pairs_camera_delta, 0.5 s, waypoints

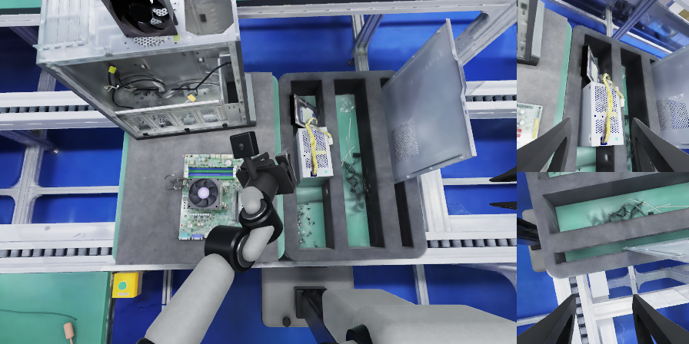R 466 39 518, -40 14 90, 17 -96 23, 46. L 40 -35 566, 32 -62 71, 86 -12 -50, 49. Base. Camera 770, -1 -23 -97

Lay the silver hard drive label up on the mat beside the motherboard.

R: position x=+0 y=+0 z=+0 grip=+1 | L: rotation rx=+0.1 ry=-0.1 rz=+0.1 grip=+1 | base forward=+0 left=-25 turn_left=+0.0
